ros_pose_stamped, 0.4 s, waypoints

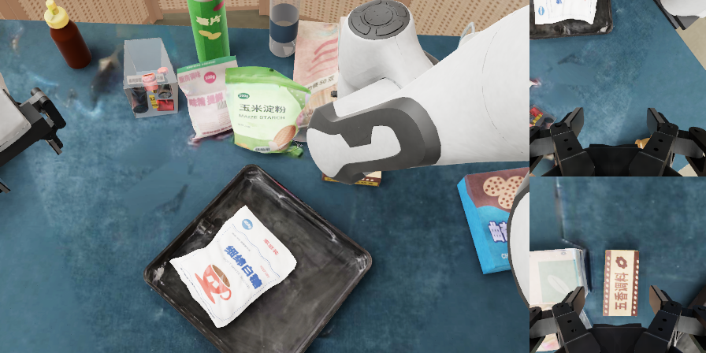R 451 -159 92, 2 -12 -99, -100 3 -3, 72. L 300 308 282, -1 1 -100, -74 68 1, 70. Camera 41 -11 853, 41 2 -91, 5 -100 0
right_pose: {position: {x: 0.4506, y: -0.1590, z: 0.0917}, orientation: {x: 0.693, y: -0.719, z: 0.052, w: 0.033}}
right_gripper: {position: 0.0721}
left_pose: {position: {x: 0.2996, y: 0.3077, z: 0.2821}, orientation: {x: 0.403, y: -0.915, z: -0.005, w: 0.002}}
left_gripper: {position: 0.0704}

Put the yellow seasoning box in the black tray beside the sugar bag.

right_pose: {position: {x: 0.4541, y: -0.1480, z: 0.0840}, orientation: {x: 0.687, y: -0.725, z: 0.034, w: 0.038}}
right_gripper: {position: 0.0723}
left_pose: {position: {x: 0.2994, y: 0.3076, z: 0.2820}, orientation: {x: 0.403, y: -0.915, z: -0.005, w: 0.002}}
left_gripper: {position: 0.0700}
